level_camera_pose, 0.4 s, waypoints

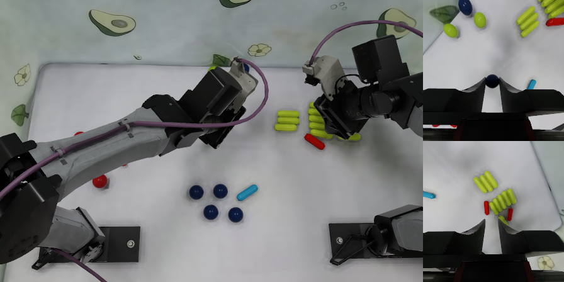R 261 726 295, -34 90 27, 63 1 77, 32. L 14 741 292, 38 82 43, 74 0 -67, 33. Camera 819, 0 94 33, 100 0 0
R565681324466590527563501577032 L504685323538582543574500433033

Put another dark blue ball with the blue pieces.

R580683334474594524566499576031 L514691303531591527566500425000
